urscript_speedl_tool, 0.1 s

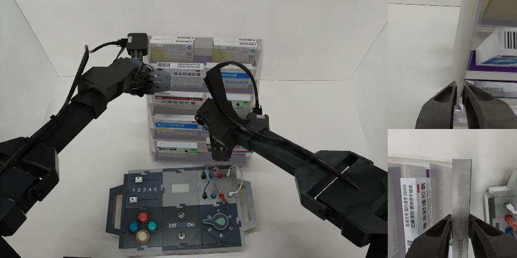R 89 697 360, 28 95 16, -5 18 -98, 16. L -132 630 485, 3 88 47, 100 -1 -4, 4. Camera 862, 0 87 50, 100 0 0

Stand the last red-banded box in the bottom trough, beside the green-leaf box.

speedl(in_tool([-0.002, 0.004, 0.001, -0.02, 0.00, -0.01]), a=5) # right
rq_move(212) # right
speedl(in_tool([0.000, 0.000, 0.000, 0.00, 0.00, 0.00]), a=5) # left
rq_move(255) # left
